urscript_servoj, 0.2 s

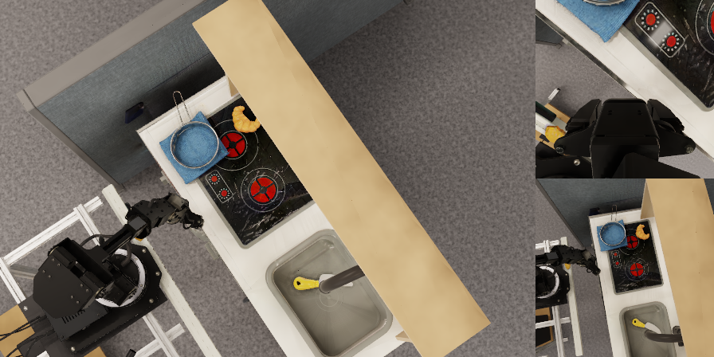R joints 18 -15 62 -3 37 -25, 167 36 40, 12 -4 -99, 69 -72 11, 56. Camera 206 -221 1662, 9 15 -99, 85 -53 0
servoj([0.3067, -0.2577, 1.0753, -0.0591, 0.6541, -0.4311])
rq_move(1)

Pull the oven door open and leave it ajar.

servoj([0.3122, -0.2733, 1.0673, -0.0299, 0.7053, -0.4591])
